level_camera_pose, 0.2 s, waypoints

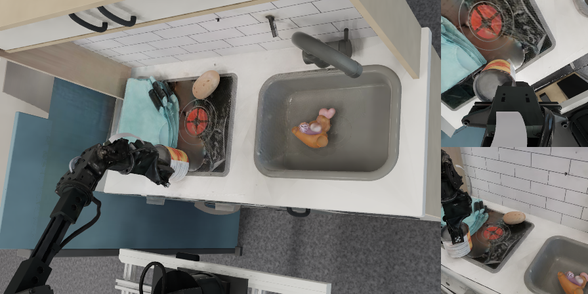R -562 648 136, 0 100 1, 75 1 -66, 6. Camera 770, -55 81 21, 83 56 0
R359662284500600501575501434006

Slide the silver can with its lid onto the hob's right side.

R363658286500600500575500434000
